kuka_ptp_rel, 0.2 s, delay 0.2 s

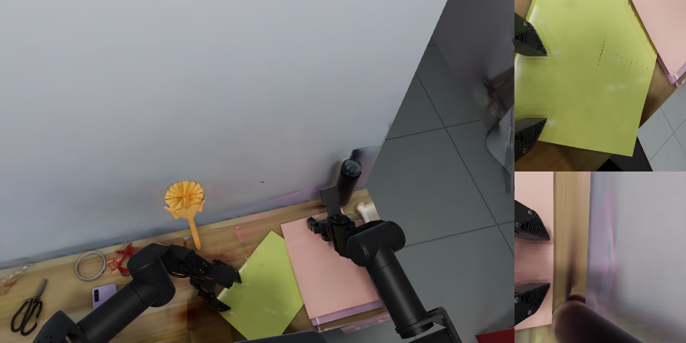R joints -22 -23 20 -92 -44 65 -19, 552 -195 22, 55 12 -82, 21 -98 0, 52. L joints -39 46 -66 -96 -5 9 -66, 339 94 15, -22 -47 -85, -90 43 0, 75. Camera 63 10 1252, 48 -1 -88, -6 -100 -2

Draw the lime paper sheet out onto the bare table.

R: GRIP(51.8)
L: PTP_REL {A1 4.05, A2 -0.81, A3 1.65, A4 -6.89, A5 0.91, A6 12.79, A7 6.21}
L: GRIP(90.1)
